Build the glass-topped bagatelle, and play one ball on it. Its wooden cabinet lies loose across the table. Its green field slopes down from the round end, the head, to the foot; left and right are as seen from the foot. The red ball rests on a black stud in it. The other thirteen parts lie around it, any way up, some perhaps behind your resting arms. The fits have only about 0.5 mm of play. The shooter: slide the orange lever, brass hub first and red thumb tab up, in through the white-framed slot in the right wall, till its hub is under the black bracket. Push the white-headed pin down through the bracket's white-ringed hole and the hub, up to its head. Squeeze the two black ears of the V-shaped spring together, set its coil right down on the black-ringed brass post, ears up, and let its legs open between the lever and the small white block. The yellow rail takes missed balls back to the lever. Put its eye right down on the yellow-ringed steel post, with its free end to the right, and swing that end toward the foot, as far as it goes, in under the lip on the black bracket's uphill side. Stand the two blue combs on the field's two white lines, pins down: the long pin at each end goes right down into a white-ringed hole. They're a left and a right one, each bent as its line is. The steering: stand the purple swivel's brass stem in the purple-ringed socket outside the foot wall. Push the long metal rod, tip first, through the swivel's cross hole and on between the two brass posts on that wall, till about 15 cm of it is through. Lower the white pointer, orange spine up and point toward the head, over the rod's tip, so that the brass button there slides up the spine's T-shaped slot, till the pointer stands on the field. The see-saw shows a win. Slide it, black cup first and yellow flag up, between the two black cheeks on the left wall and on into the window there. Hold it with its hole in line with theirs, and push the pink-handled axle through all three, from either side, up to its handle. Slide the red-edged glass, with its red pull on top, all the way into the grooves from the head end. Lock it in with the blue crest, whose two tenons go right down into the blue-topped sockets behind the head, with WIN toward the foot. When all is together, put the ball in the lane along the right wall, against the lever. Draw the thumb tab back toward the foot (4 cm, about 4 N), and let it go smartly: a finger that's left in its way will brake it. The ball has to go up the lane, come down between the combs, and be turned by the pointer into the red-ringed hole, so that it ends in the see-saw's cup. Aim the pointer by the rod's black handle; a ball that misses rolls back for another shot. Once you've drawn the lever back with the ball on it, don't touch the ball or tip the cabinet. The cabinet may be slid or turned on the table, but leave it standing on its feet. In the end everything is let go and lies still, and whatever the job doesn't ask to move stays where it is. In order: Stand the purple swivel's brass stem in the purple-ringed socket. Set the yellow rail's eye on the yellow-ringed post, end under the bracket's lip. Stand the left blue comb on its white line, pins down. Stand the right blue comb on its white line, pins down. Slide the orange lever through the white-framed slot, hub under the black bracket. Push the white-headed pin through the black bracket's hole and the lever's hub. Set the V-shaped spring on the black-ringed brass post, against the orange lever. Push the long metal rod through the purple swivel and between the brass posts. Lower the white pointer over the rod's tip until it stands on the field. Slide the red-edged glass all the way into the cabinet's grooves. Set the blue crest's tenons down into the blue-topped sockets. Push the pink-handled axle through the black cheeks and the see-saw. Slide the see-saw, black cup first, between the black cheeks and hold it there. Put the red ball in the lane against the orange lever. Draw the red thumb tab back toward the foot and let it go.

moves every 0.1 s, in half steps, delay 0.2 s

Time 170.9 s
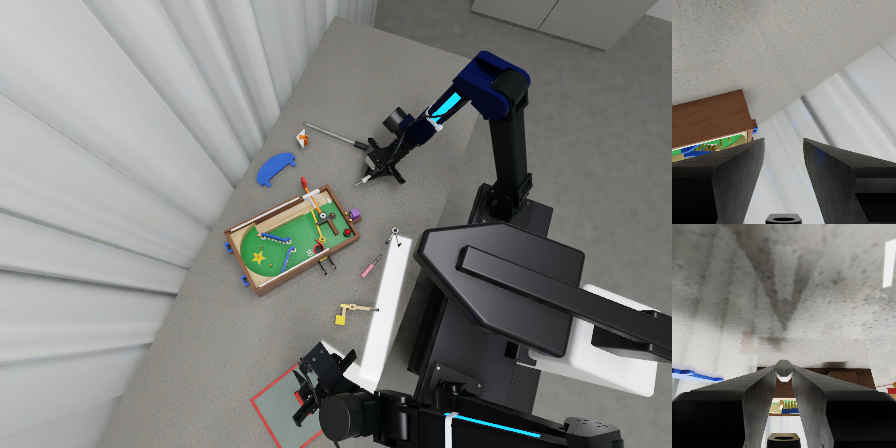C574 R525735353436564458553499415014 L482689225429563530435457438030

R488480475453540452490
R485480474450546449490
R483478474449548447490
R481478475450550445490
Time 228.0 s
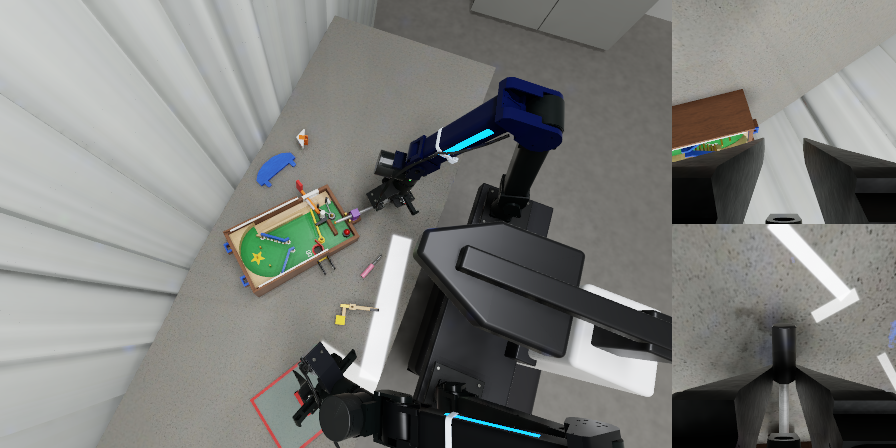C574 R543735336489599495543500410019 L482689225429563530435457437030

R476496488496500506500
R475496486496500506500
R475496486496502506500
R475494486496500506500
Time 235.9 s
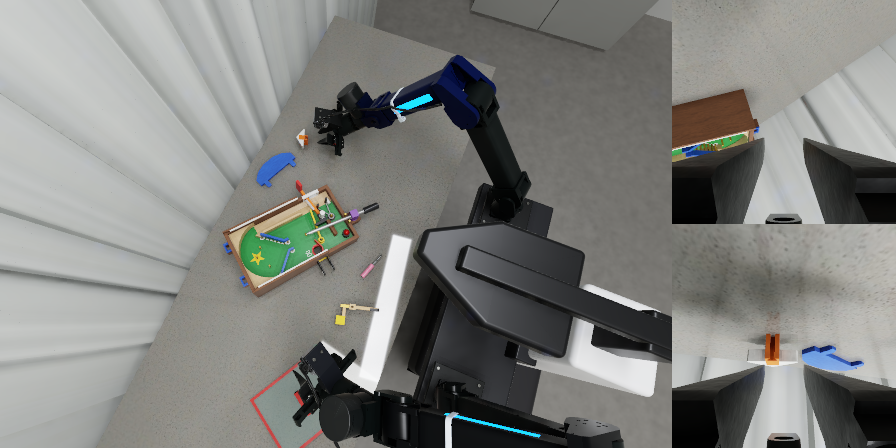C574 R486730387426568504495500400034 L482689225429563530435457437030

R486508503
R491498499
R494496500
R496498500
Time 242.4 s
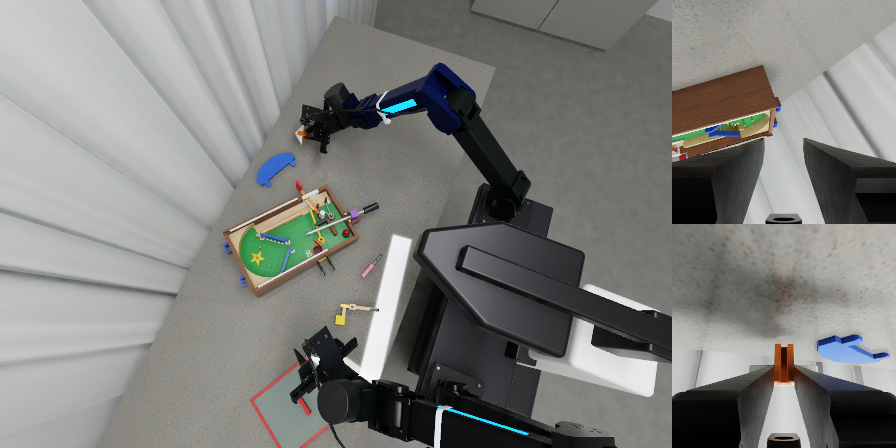C574 R476730389423564504493499400017 L482690239434558548426458447030

R517450386444526484490 L559490638530566516500
R524454376437530482490 L574490632530568516500
R533456377435532478490 L585490617529566514500
R537456377437532476490 L589492604527564515500
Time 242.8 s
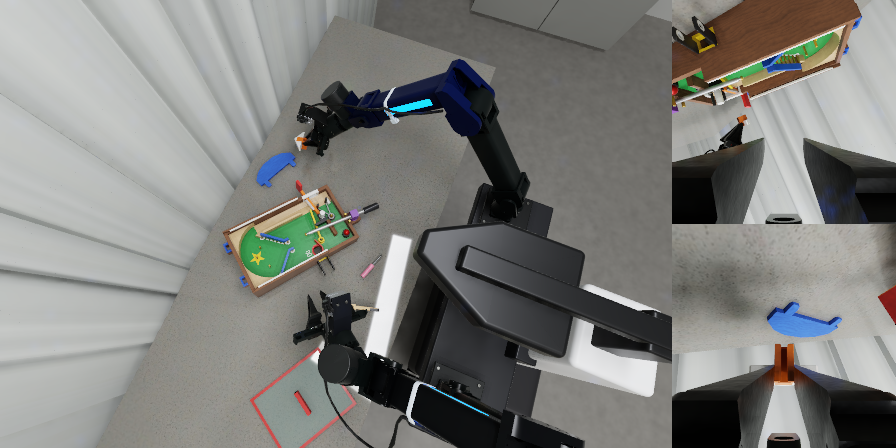C574 R478718373427569496480473406017 L491690266457541581413459474030

R540456374438532473490 L562496581520544512500
R545460375437532471490 L535500561512526508500
R549462375441532470490 L510500537506510504500
R552464376442532467490 L504502520
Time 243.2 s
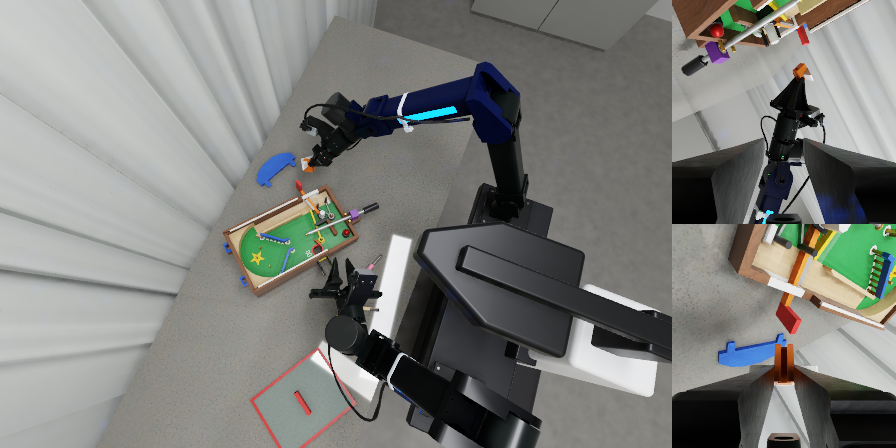C574 R484707350435574482457445428017 L504690284486525596411455499030

R554464375443530465490 L500502506
R556464376442530463490 L499504503
R558466380445528459490 L500504500
R558466380447526459490 L500504500
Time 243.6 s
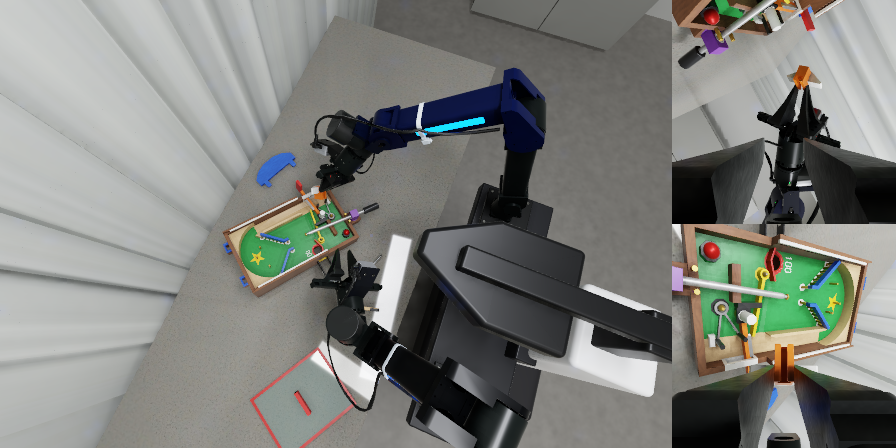C574 R493698327445576466435435460017 L505689288489523597412453501030

R553468389451522459490 L500504500
R548472399455518462490 L500504500
R532484434470512473490 L500504500
R519492462483508483490
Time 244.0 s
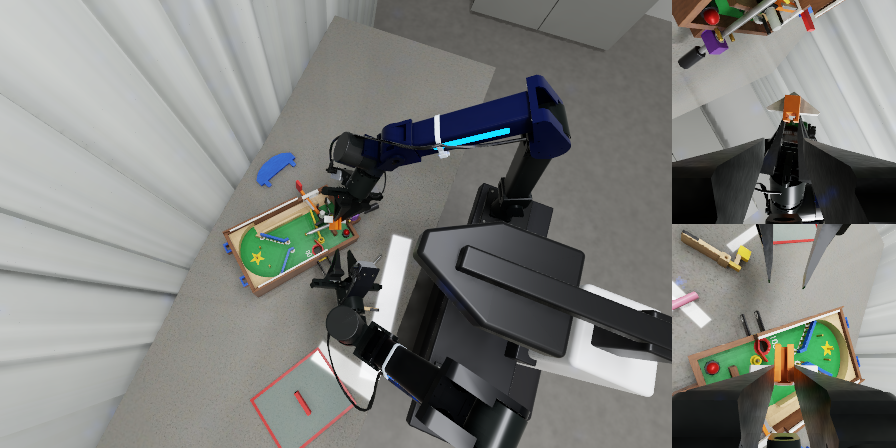C574 R502691305456574448417445491017 L505689288489523597412453501030

R510500487494504491490
R509502494
R507504497
R506504498
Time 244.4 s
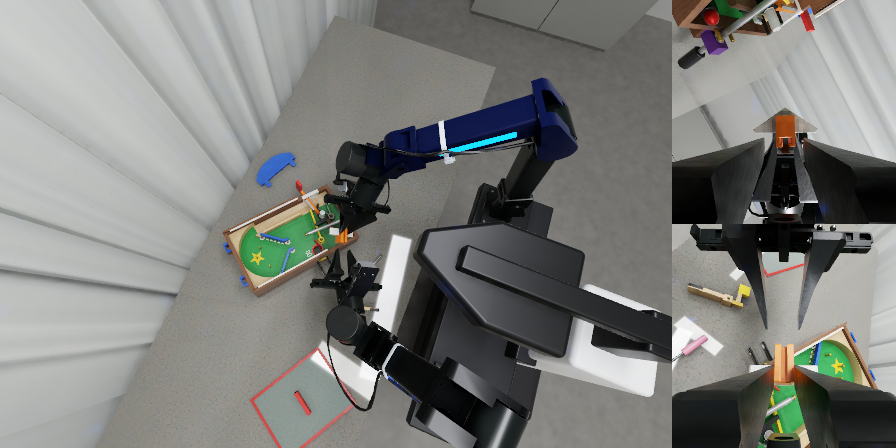C574 R504689299460571443412452501017 L505690288489523597412453501030

R506502498
R506502498
R505504496
R505502496
R505502496
R506502498
R506502498
R504502499
R506504498
R506504498
R504504499
R504502499
R506502498
R506504498
R506504498
R504504499
R504504499
R504502499
R505502496
R506504498
R504504499
R504504499 L497504510
R504502499 L495508519503500501500
R504502499 L491504525
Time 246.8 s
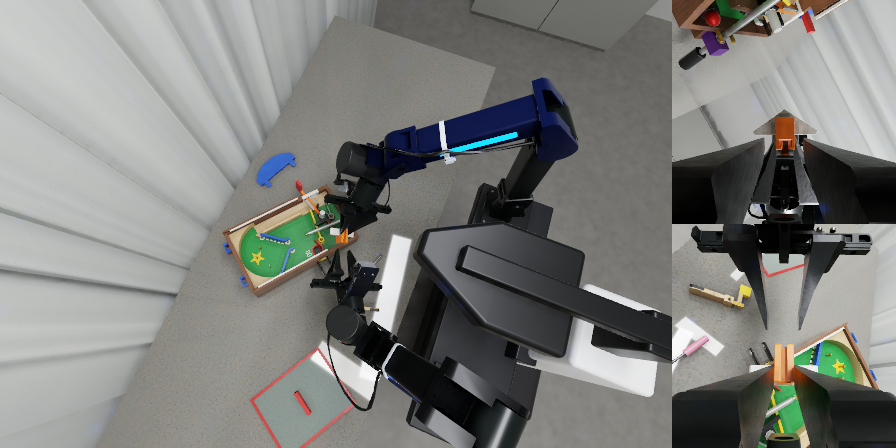C574 R504689299460572443412452501017 L505690288489524596411454501030

R504504499 L489500522505500502500
R506504498 L491498516
R506504498 L494498513
R504502499 L495498515
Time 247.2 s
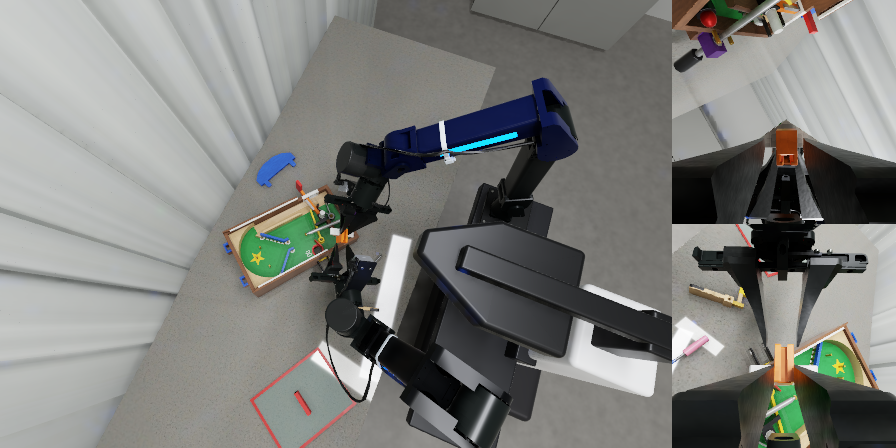C574 R504689299460572443412452501017 L504692292489523597411454501030

R503502497 L496500517
R504502499 L496498512
R504502499 L496498510
R504502499 L496498510
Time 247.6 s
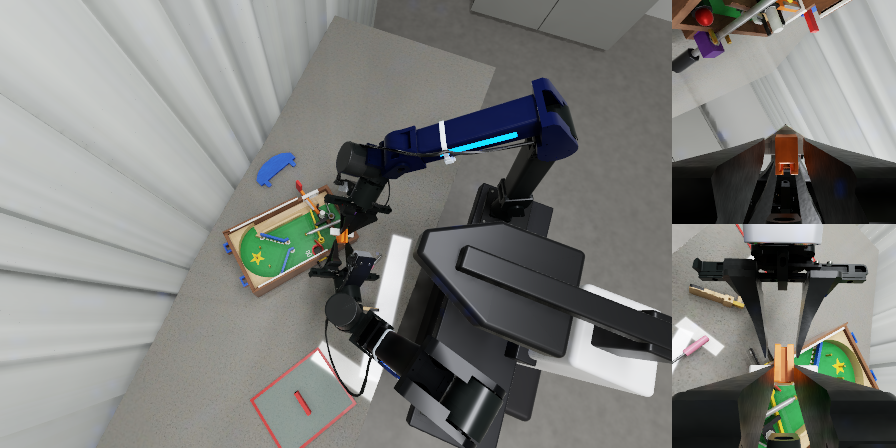C574 R505689299460572443412452501017 L504693295489522597411454501030

R504502499 L497498508
R504504499 L497496503
R503502497 L496496501
L496498501
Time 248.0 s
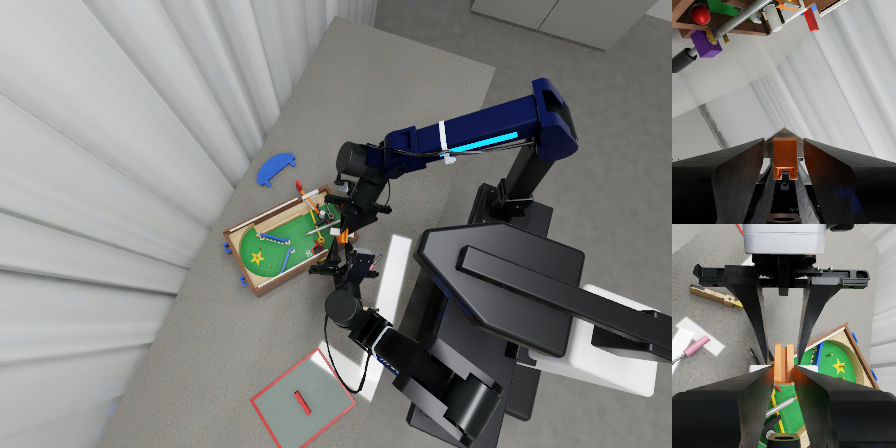C574 R505689299461572443412452501017 L504693296489522597411454501030

L496498501
L498496501
L498496501
L496496501
L496496501
L498496501
L498496501
L498496501
L498496501
L498496501
L498496501
L498496501
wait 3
L498498501500500500471
L498498501500502500471
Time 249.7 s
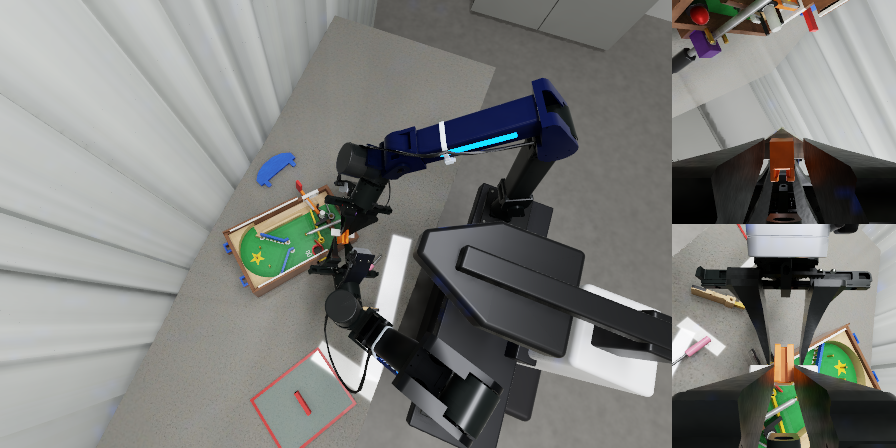C574 R505689298461572442412453501017 L503693296489522597411454500030

L498498501500500500485
L498498501501500502485
L498500501501500502485
hold
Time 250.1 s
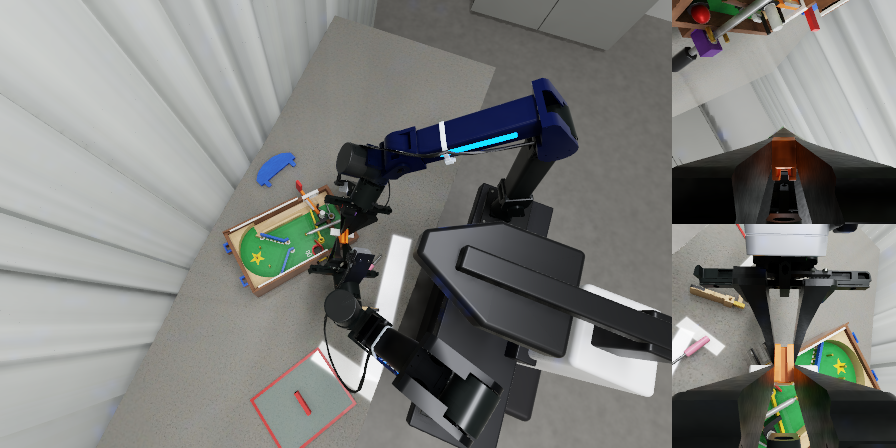C574 R505689298461572443412453501017 L503693296490522597411454501017

hold
R502500499499500498514
R502500499499500498512
R502500499499500498509
R496498501
R496498501
R494498502
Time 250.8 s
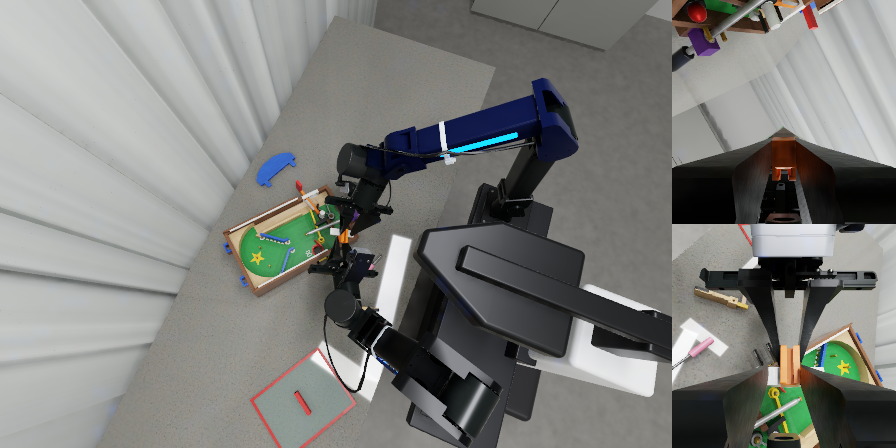C574 R506689298462572442411454501027 L503693296490522597411454501017

R494498502
R494498502
R494496502
R494496502
R496498501
R496498501
R496498501
R496498501
R496498501
R496498501
R496498501
R496498501
R496498501
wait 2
R504490509
R509480518
R521468530501500502500
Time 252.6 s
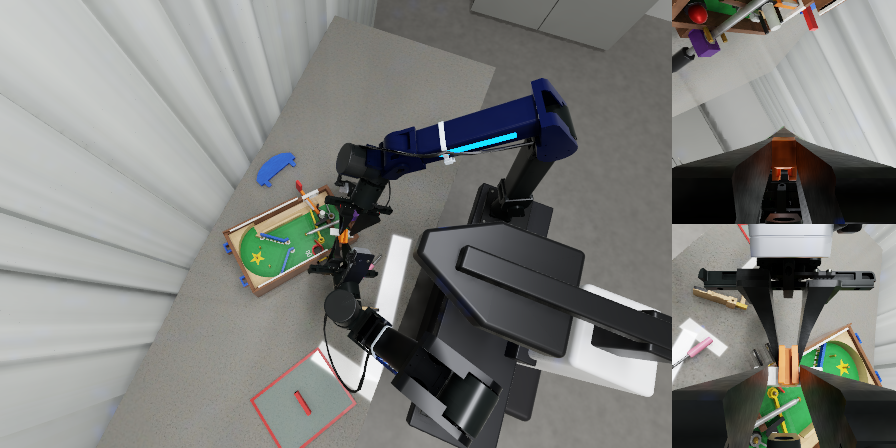C574 R505689298462572442411454501027 L503693296490522597411454501017

R528462538503500503500
R540476564519502510500
R552492583534504515500
R557514611549508521500 L485510510491498504490
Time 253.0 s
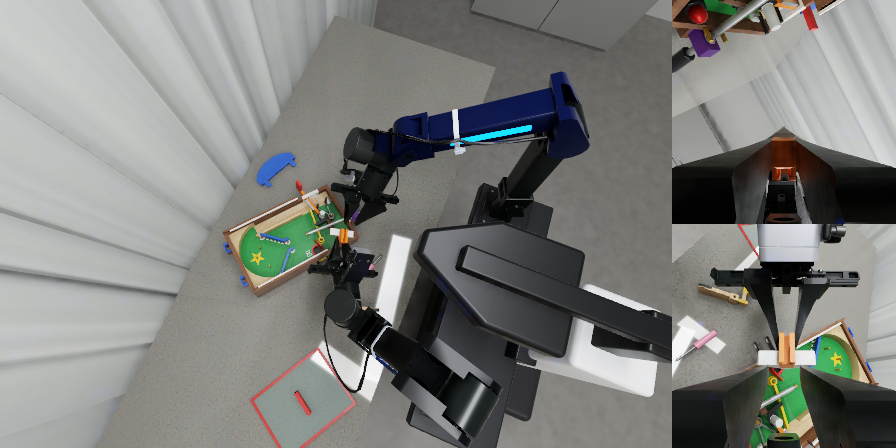C574 R509683304459572444413451501027 L503693296490522597411454501017

R555526627558510526500 L471522520481498506490
R548528636561514529500 L452540532466496511490
R544524637564514531500 L445554539454496514490
R548518636565516528500 L444560537445498518490
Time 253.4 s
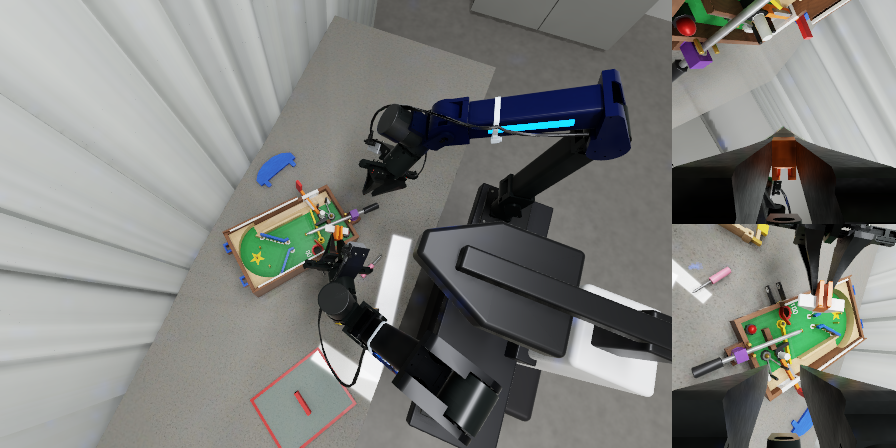C574 R520685325446578470420441491027 L499694299488528595413451503017

R552514636566520525500 L448562531438502518490
R554508625562520521500 L455558522434506518490
R554502614559520518500 L463556515432508518490
R537496576541514512500 L470550506429514517490
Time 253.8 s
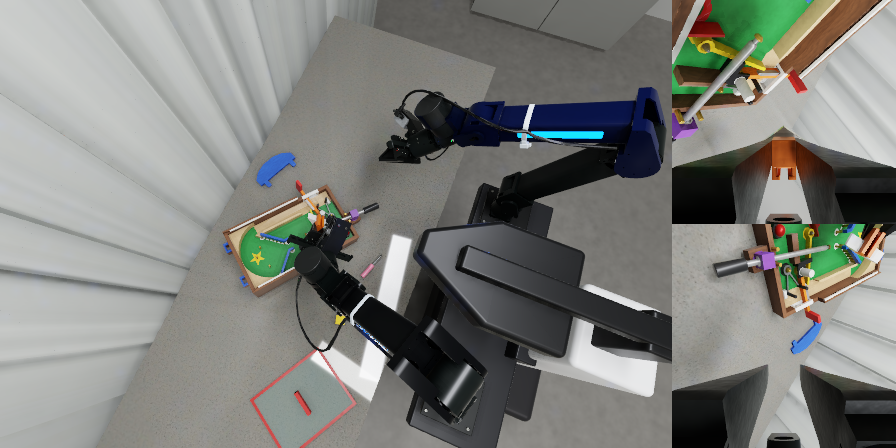C574 R531690350432573507428435476027 L487703308482557580419445521017

R520494544526508507500 L473546498425516517490
R506492519512502504500 L478536489421520518490
R502496510507500501500 L484532483419524519490
R500496506 L491524473419528517490
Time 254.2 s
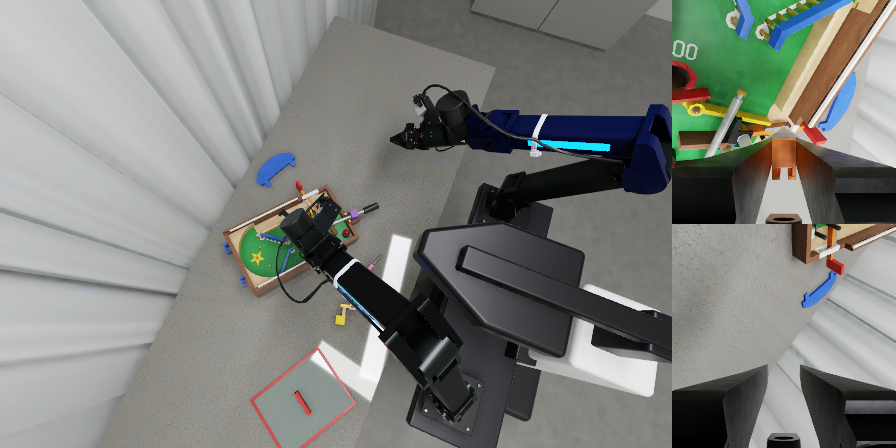C574 R538690362429565528429437468027 L479709312477583550430450551017

R500496504 L493518466417528518490
R501496504 L494512464419528517490
R501496502 L498508462423528518490
R501498502 L502518467442520512490
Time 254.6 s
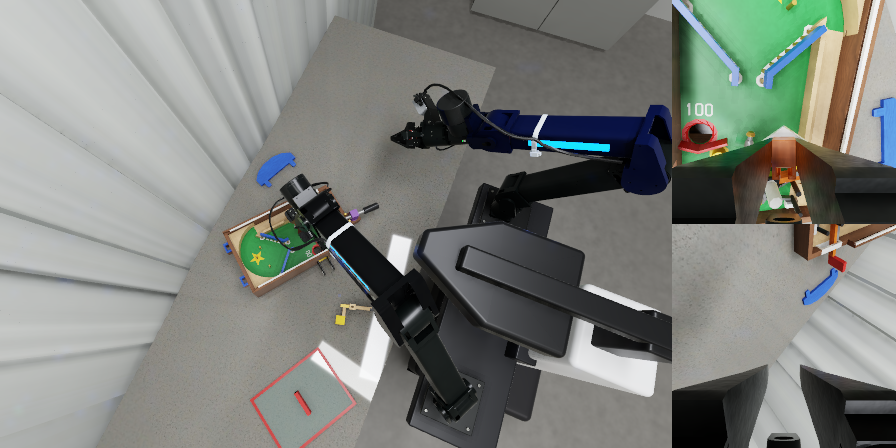C574 R538690363429564529429437467027 L476712311469595510446474580017

L503528475460512507490
L502526484479506502490
L503518490489504500490
L502508495
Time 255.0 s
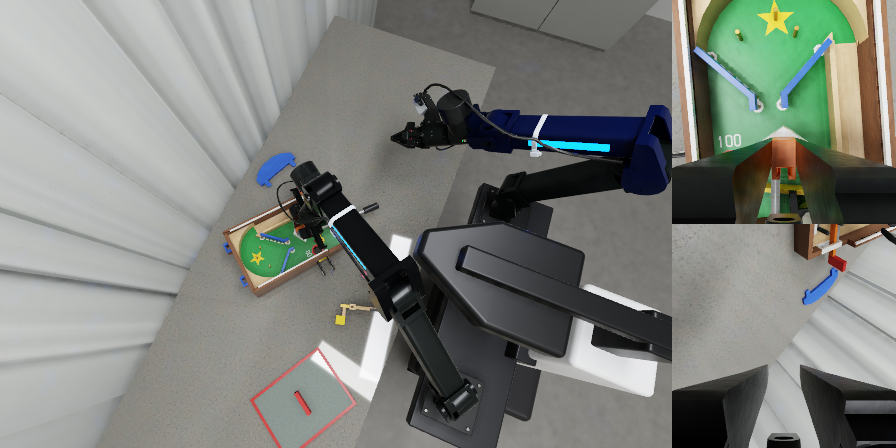C574 R538690363429564529430437467027 L476715308461591484457497590017

L505508496
L505508496
L503506497
L503506497
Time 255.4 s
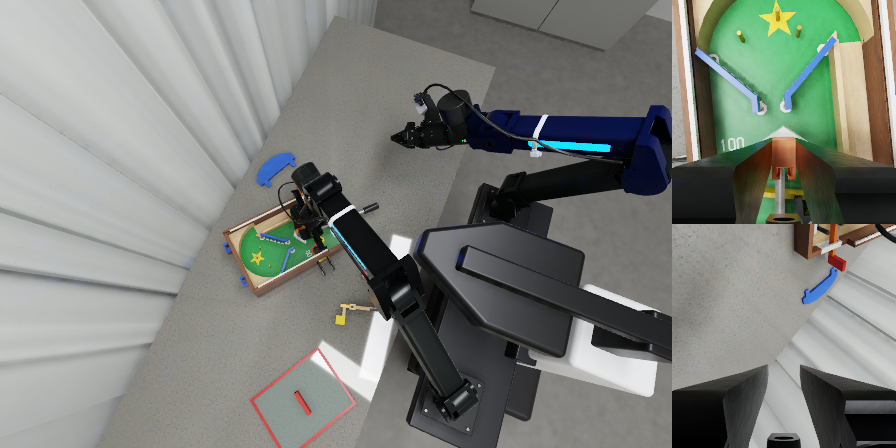C574 R538690363429564529430437466027 L475716307461590483458499591017

L505506496
L505506496
L503506497
L503504497
L503504497
L503504497
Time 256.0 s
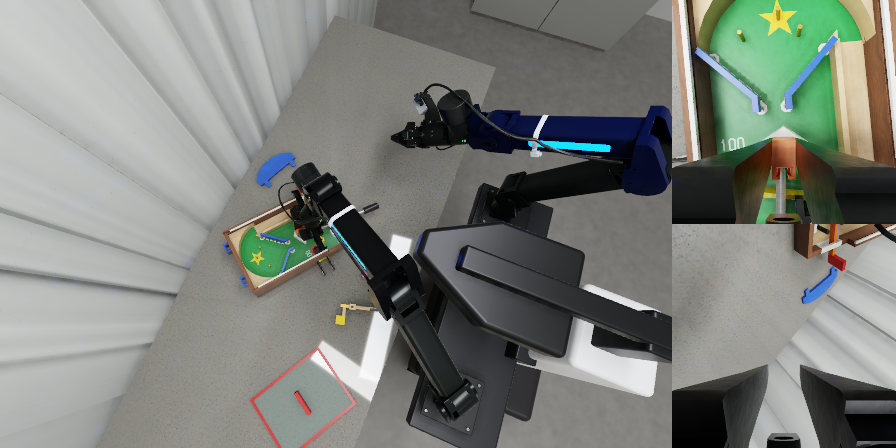C574 R538690363429564530430437466027 L476716307461590483458499591017

L503504497
L503504497
L503504497
L503504497
L503504497
L503504497
L503504497
L503504497
L503504497
L504504499
L504504499
L504504499
L502504499
L503504497
L503504497
L503504497
L503502497
L503502497
L505500496497500497490
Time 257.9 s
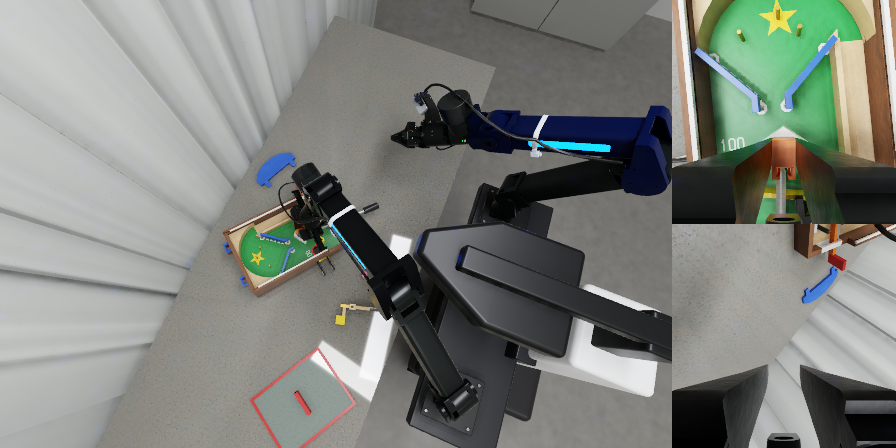C574 R538690363429564530430437466027 L476717307461590483458499591017

L507498495493500494490
L507500495493500494490
L510506492495500493490
L507506495
L506506498
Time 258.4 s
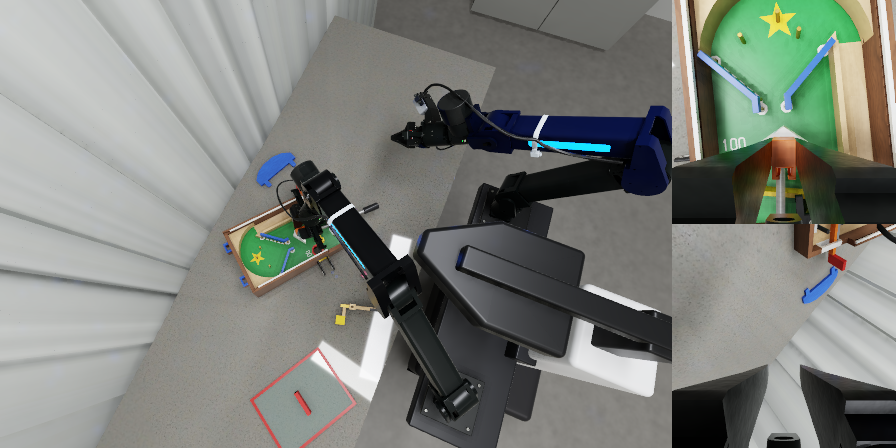C574 R538690363429564530430437466027 L476716307462590481458501591017

L505506496
L505506496
L503506497
L503504497
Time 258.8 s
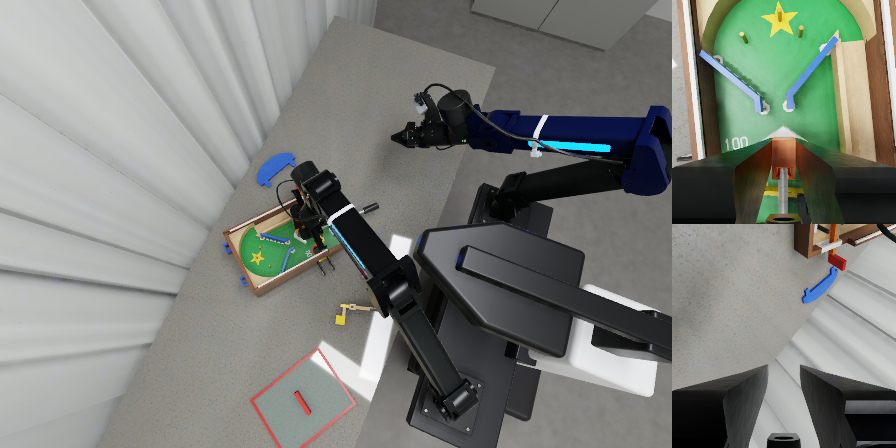C574 R538690363429564530430437466027 L476716307462591481458502591017

L504504499
L504504499
L504504499
L504504499
L504504499
L504504499
L503504497
L503504497
L504504499
L501504497
L501504497
L501504497
L501502497
L502502499
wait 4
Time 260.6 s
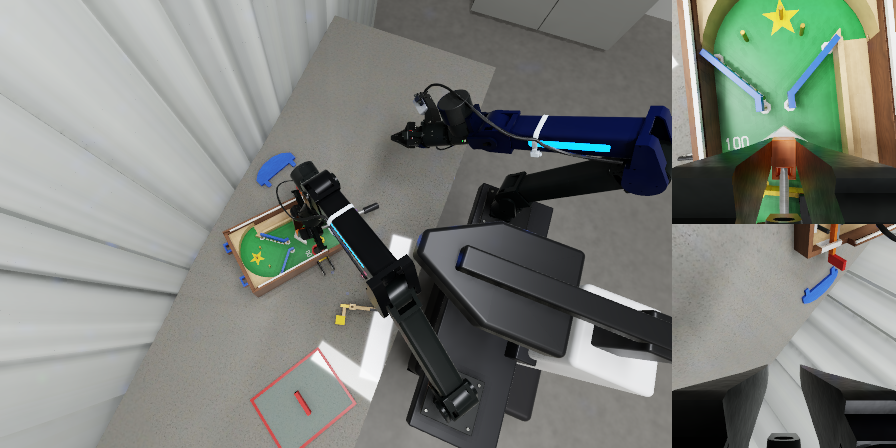C574 R538690363429564530430437466028 L476716307463591480458503591017

L504502499
L504504500
L505506502
L504508505
L506510504
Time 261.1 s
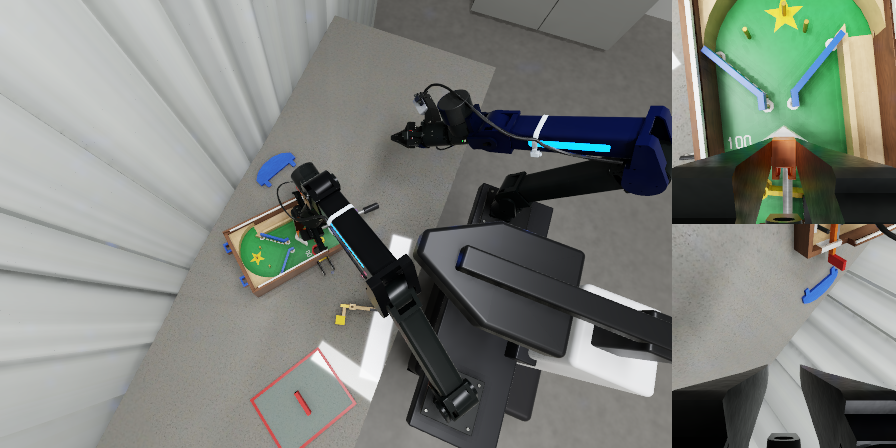C574 R538690363429564530430437466028 L477717306464591479458504591017

L504510505
L501508504
L501510502
L501512502
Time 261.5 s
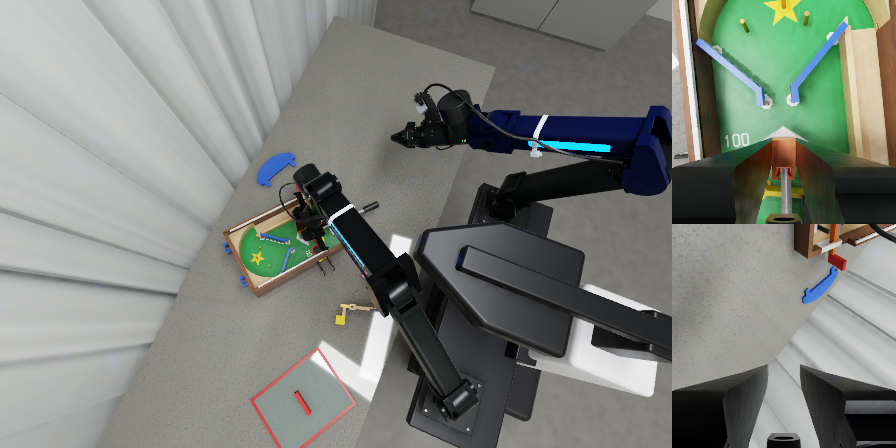C574 R538690363429564530430437466028 L477719307463591480458503591017

L503512501
L501508502
hold
hold
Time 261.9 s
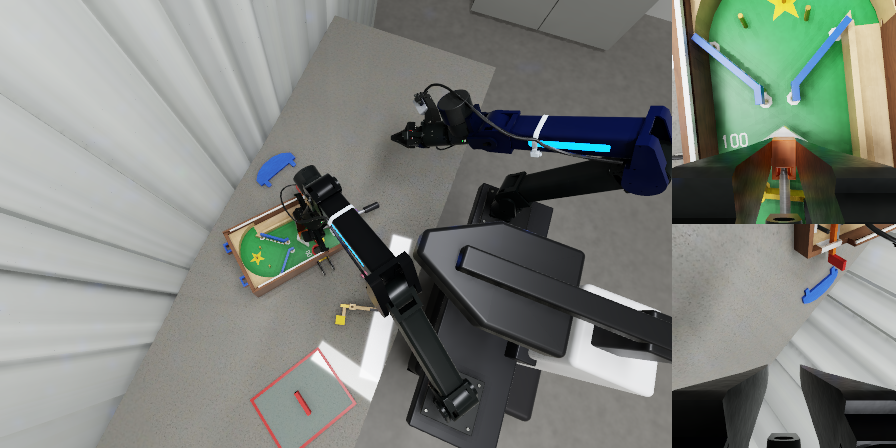C574 R538690363429564530430437466028 L477721307463591479458504591017

hold
L499506503
L496512501
L494514502500502500490
L494516502
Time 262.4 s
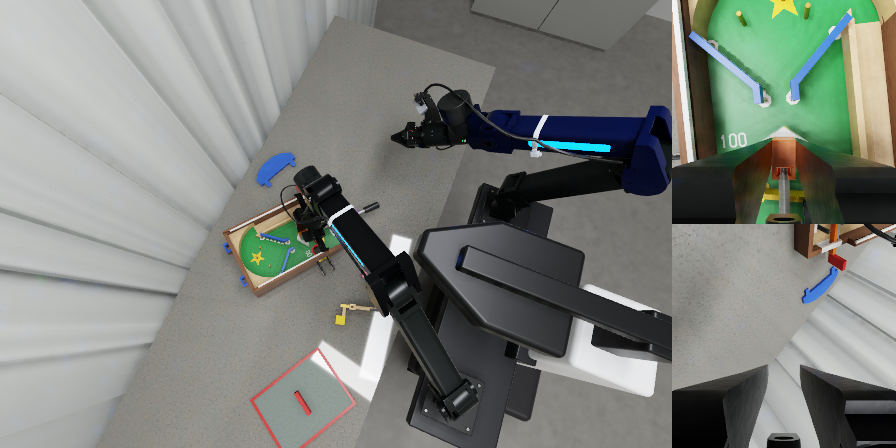C574 R538690363429564530430437466028 L477722307463591480458503591017

L496508501
L494508502501502502490
L494510500501504502490
L496508500
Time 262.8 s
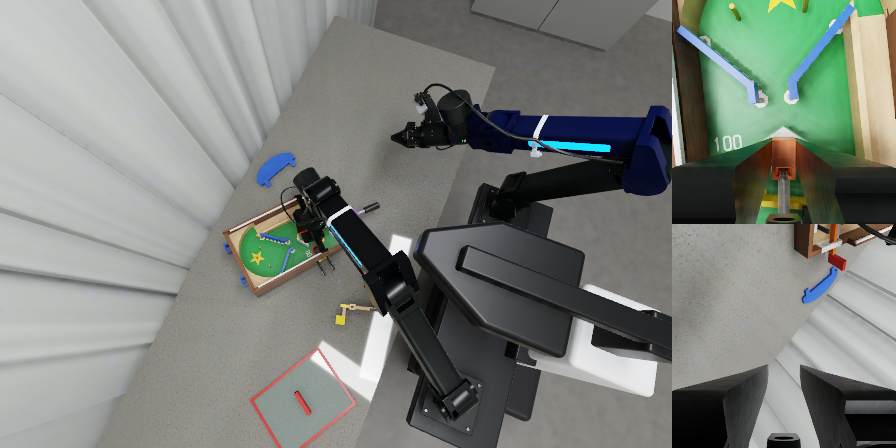C574 R538690363429564530430437466028 L477725307463591480459503591017

hold
hold
hold
hold
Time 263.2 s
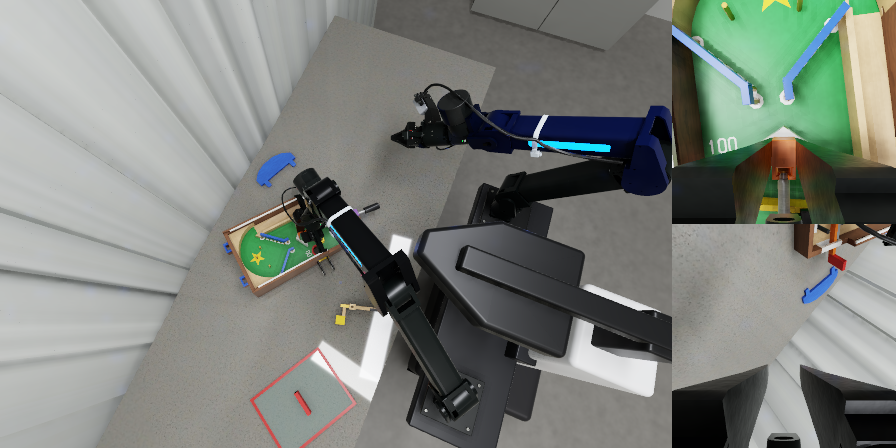C574 R538690363429564530430437466028 L476726308462591481460503592017

hold
L499502498497500499514
L499502498497500499509
L499502498500500500506
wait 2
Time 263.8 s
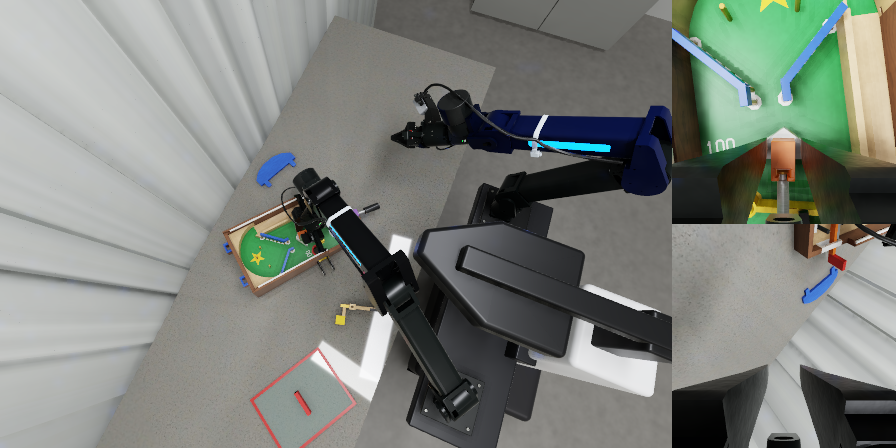C574 R538690363429564530430437466028 L476726308462591481460503592026

hold
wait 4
L507488501
L510476504
L513458501
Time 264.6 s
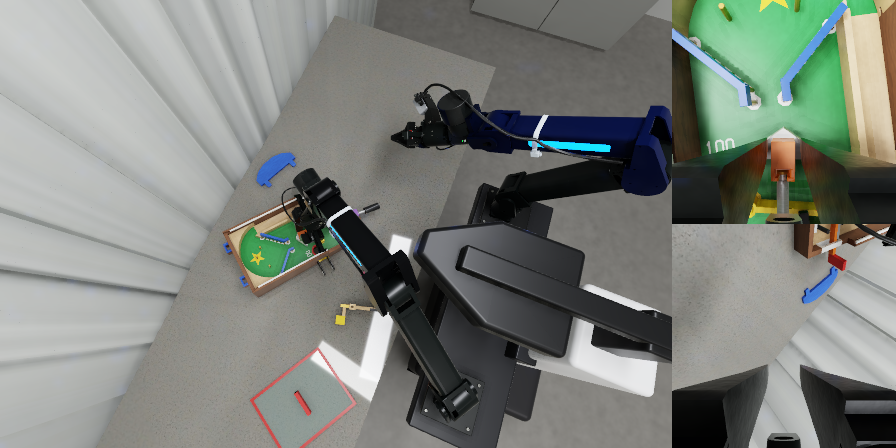C574 R538690363429564530430437466028 L476726308462591481460502592026

L514440507502498499500
L492434480506496493500
L470442447508492488500
L443454411511490485500
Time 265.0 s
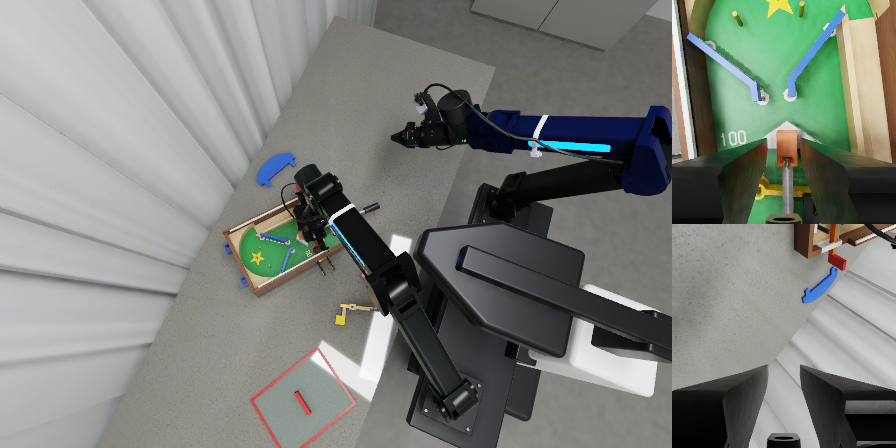C574 R538690363429564530430437466028 L478720307464591481460504592026

L431462392513488484500
L435474397517490484500
L443480404518490486500
L460498438513496490500
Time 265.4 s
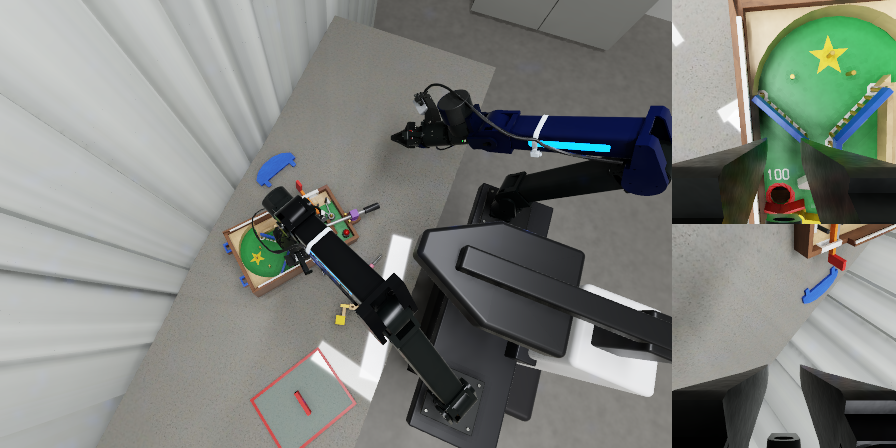C574 R538690363429564530430437466028 L468712288477596483453504588026

L476510467509498496500
L491512495506502500500
L493502505
L492494507
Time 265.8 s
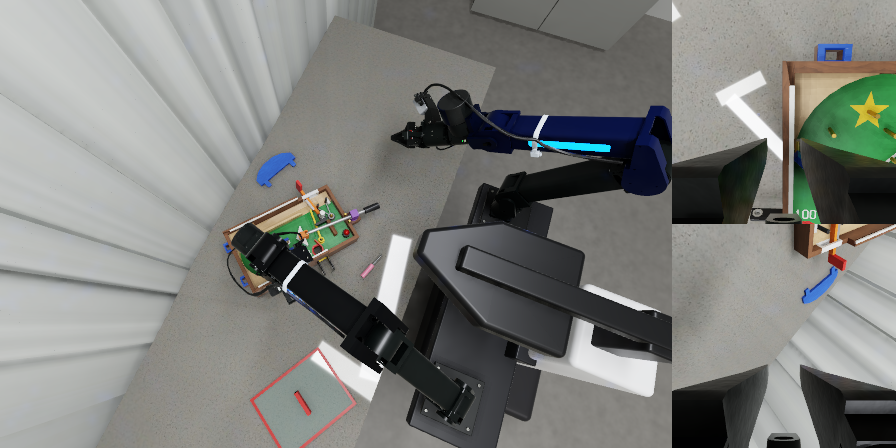C574 R538690363429564530430437466028 L461714275484598488449502586026

L496492506
L496490506
L496490506
L496490506
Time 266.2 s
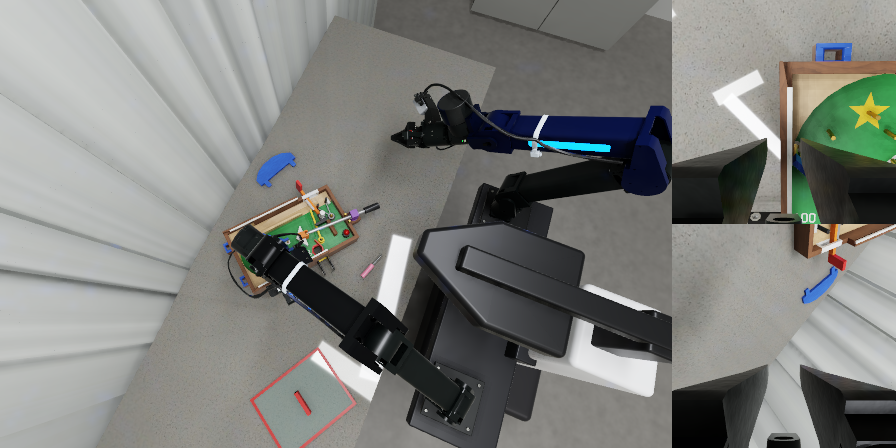C574 R538690363429564530430437466028 L460715275484598490450501586026

L496490506
L498490505
L497490503
L497494503
L499496503
L499496503
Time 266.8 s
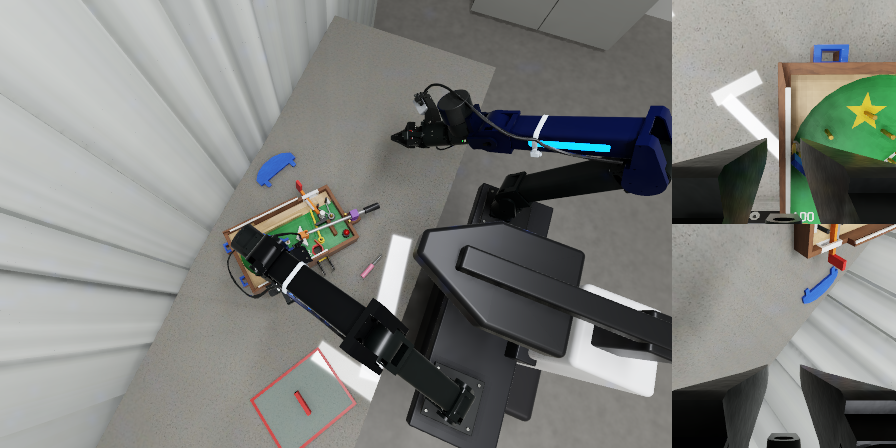C574 R538690363429564530430437466028 L460714276483598490450500586026

L499496503
L499496503
L499496503
L499496503
L499496503
L499496503
L499496503
L499496503
L499496503
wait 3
L497508499
L497516499
L497522497
L498520494
L500522494
